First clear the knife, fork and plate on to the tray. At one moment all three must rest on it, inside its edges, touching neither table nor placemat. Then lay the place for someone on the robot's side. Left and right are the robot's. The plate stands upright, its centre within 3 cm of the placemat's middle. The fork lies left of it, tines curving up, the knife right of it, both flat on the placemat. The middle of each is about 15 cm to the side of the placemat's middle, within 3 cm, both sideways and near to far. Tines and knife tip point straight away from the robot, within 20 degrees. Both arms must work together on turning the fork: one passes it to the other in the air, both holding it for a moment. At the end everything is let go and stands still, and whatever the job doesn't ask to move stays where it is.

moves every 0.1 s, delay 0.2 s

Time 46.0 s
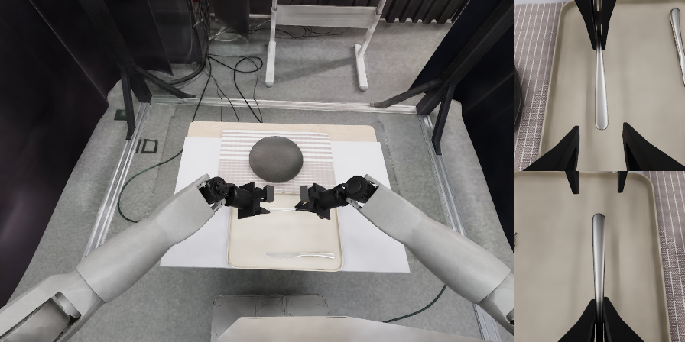C562 R527695320430571500500500600007e623625234 L505689318570571502500502400035e399626236 E500564

R499499501 L500498499
R499499501
R499498501 L500498499
R499498501
R500498501
R500498501
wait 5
L503501501
L506503503
L512508505500499500500
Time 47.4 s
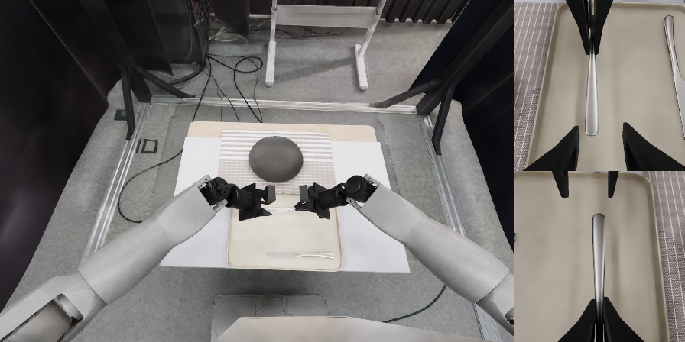C562 R527695321430571500500500600007e622625234 L506689318571571501501500400035e401627235 E500564

L515513506
L516514504
L514511504
L508506505
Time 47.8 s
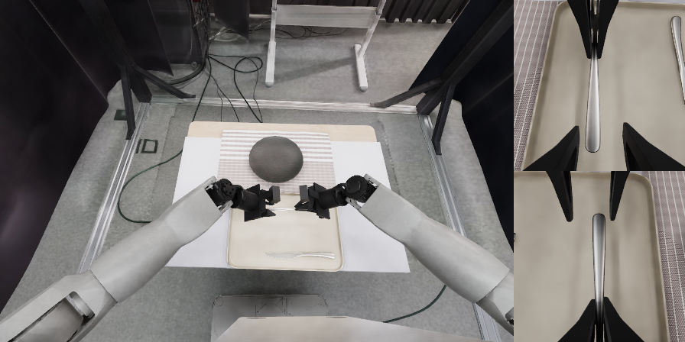C562 R527695321430571500500500600007e622625234 L510694318570571501502498400035e404629236 E500564

L504503505
L502501503501499500464
L501500503501499500464
L500499501501500500478
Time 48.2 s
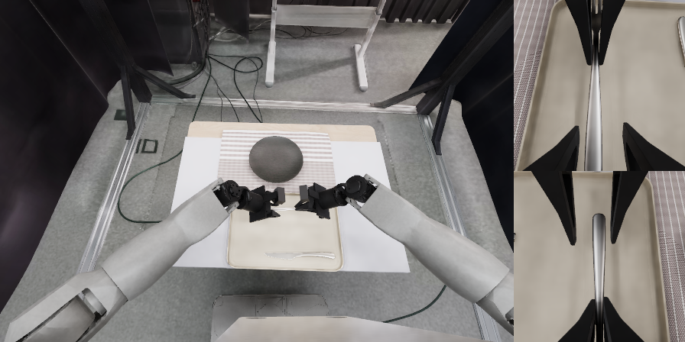C562 R527695321430571500500500600007e622625234 L513696319570571501503499400022e408630237 E500564

L500498501501500500488
L500498501500500500488
L500499501500500500488
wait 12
L500498500
R500498500500500500524 L500498500
R500498500500500500524
R500498499500500501519 L500498500
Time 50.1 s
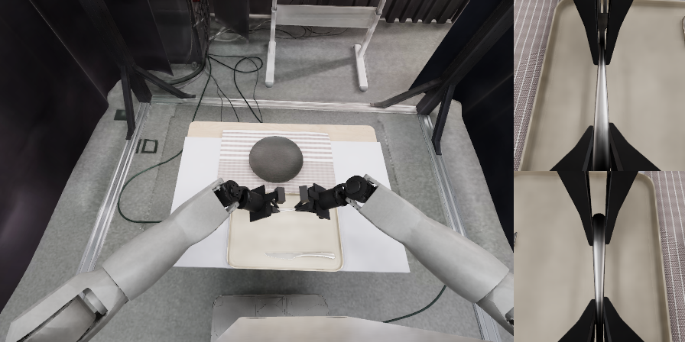C562 R527695320430571499499500600010e622625234 L513697320570571502504500400013e408630237 E500564

R500498499 L499498501
R500499498 L499498501
L499498501
L499498501
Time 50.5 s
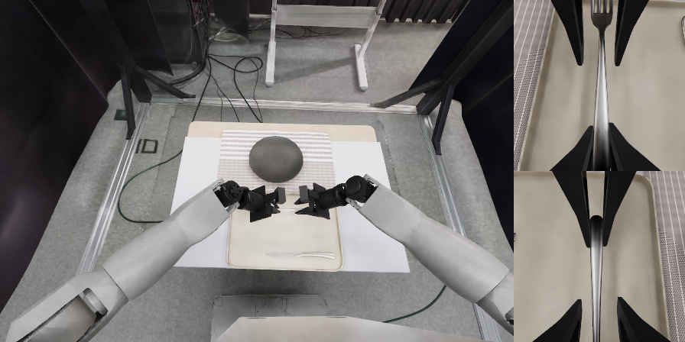C562 R527695321430571500499500600028e622625234 L513697319570571502503499400013e408630237 E500564

R502496499 L499498500
R504494499
R510488500 L497498501
R514483501 L494498502
R518482496 L483497506
R521487492 L473496509500499500490
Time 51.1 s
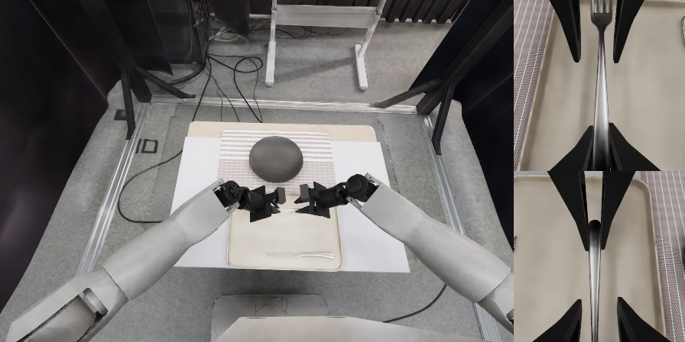C562 R527691321428570500499499600028e624624233 L513697319570571502503500400013e407630237 E500564

R521497479499501499500 L464497518500492501490
R521503472 L464499523500486501490
R520508464499502499500 L473500524500480500490
R520510462 L480504518498476500490
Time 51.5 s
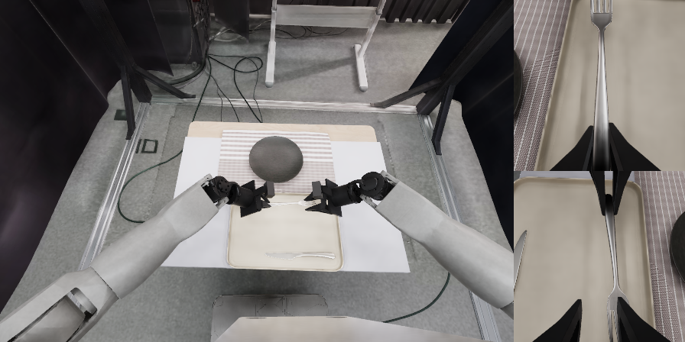C562 R535687318429570502501498600028e631620229 L501694328570571510513502401013e404629235 E500564

R520510461499502499500 L484504517498474500490
R522508465 L489502517498475499490
R522508465499502500500 L490500520499475499490
R521508464499502500500 L488500522499474499490
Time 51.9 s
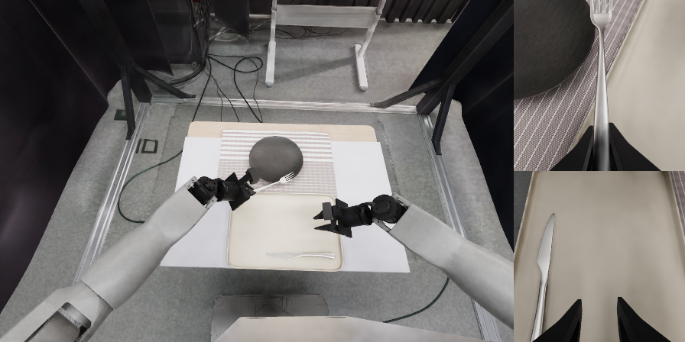C562 R542691304429571503503499600028e638615218 L491696338561572534548501412013e406631228 E500564

R520509465499502499500 L489499522499474499490
R518508465499502499500 L490500520499474499490
R514505474 L491501520499474498490e547517484
R511503481 L491501521499474498490
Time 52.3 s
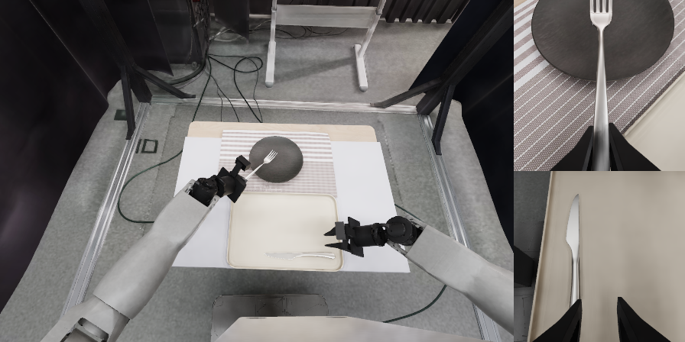C562 R549695292429571506507499600028e644609210 L483696349543572555577502436013e418637222 E500564

R506500491 L493504521499473498490
R503498498 L498507518499474498490
R501497500e498500497 L502511515499474498490
R501497501 L505514513499474498490e566505502
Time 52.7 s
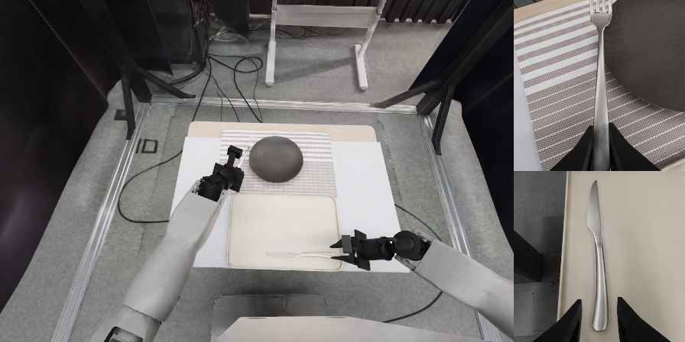C562 R552697286430571505507500600028e646606207 L477697359520571567595502468013e436643219 E500564

R500497501 L507512509499480498490e553502503
R499499496 L509510506499485498490e540499504
R499499497 L508502504500493498490
R501498501 L505498502
